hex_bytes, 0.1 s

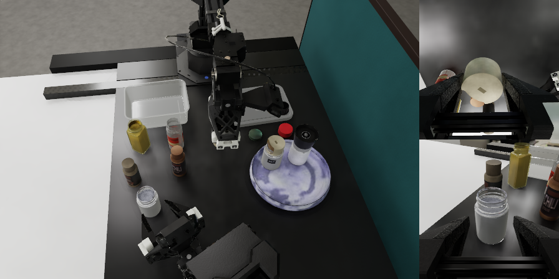R -128 742 330, -58 12 81, 81 -2 58, 58. L 30 639 475, -1 100 2, 7 2 -100, 46. Camera 815, 0 81 59, 100 0 0

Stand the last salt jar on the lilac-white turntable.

7FD8027FC80080080000081281B80480A8007E9FB3
